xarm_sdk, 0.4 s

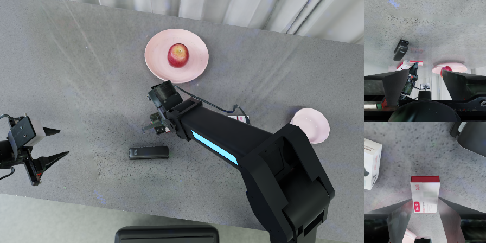R 391 14 47, 33 15 -93, -40 92 1, 36. L 285 279 150, 39 -66 -64, 86 52 -1, 60. Camera 150 7 715, 33 -6 -94, 0 -100 6
right.set_servo_cartesian([390.6, 14.0, 47.2, 179.5, 21.1, -156.5])
right.set_gripper_position(359)
left.set_servo_cartesian([284.8, 278.5, 149.9, -179.0, 50.1, 121.9])
left.set_gripper_position(603)

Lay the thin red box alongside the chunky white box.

right.set_servo_cartesian([386.9, -9.6, 46.7, 179.7, 22.0, -176.0])
right.set_gripper_position(332)
left.set_servo_cartesian([284.7, 278.5, 149.9, -179.0, 50.1, 121.9])
